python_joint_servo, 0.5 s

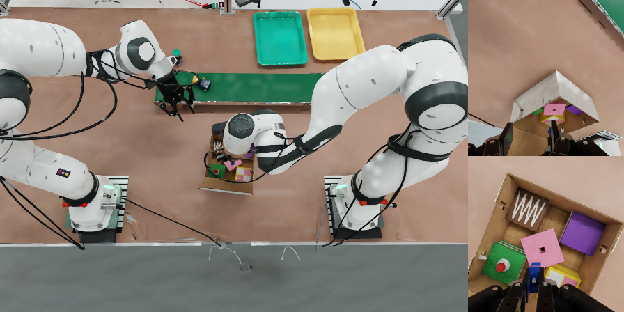R joints 20 14 57 -137 -30 145 85, 107 -22 133, 9 6 -99, 28 -96 -4, 12. L joints -16 1 -21 -138 -45 119 -46, 261 152 195, -49 -39 -78, 62 -78 1, 49. Camera -224 -12 1124, 33 -2 -95, -1 -100 1
right.servo_j([0.354, 0.252, 0.996, -2.385, -0.521, 2.535, 1.480])
right.gripper.move(0.012)
left.servo_j([-0.283, 0.010, -0.360, -2.401, -0.785, 2.071, -0.797])
left.gripper.move(0.049)

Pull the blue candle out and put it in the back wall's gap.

right.servo_j([0.399, 0.341, 0.968, -2.326, -0.384, 2.489, 1.697])
right.gripper.move(0.000)
left.servo_j([-0.281, -0.041, -0.360, -2.413, -0.749, 2.041, -0.823])
